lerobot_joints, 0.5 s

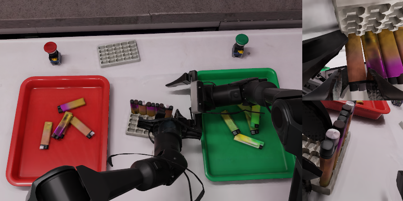R joints 3 129 -66 -97 -62 22, 386 -80 33, 12 88 -46, 97 0 24, 100. L joints -64 122 -71 82 42 68, 340 -69 69, 80 -11 -58, 23 96 14, 30. Camera -2 0 871, 43 -2 -90, -6 -100 0
{"right_j1.pos": 2.8, "right_j2.pos": 129.2, "right_j3.pos": -66.3, "right_j4.pos": -96.9, "right_j5.pos": -61.7, "right_j6.pos": 21.6, "right_grip.pos": 100, "left_j1.pos": -64.0, "left_j2.pos": 121.6, "left_j3.pos": -71.3, "left_j4.pos": 82.2, "left_j5.pos": 42.3, "left_j6.pos": 68.1, "left_grip.pos": 30}

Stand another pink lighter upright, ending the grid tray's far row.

{"right_j1.pos": 2.8, "right_j2.pos": 126.4, "right_j3.pos": -66.1, "right_j4.pos": -99.2, "right_j5.pos": -61.0, "right_j6.pos": 25.2, "right_grip.pos": 100, "left_j1.pos": -69.2, "left_j2.pos": 113.7, "left_j3.pos": -68.5, "left_j4.pos": 72.5, "left_j5.pos": 47.6, "left_j6.pos": 72.0, "left_grip.pos": 30}
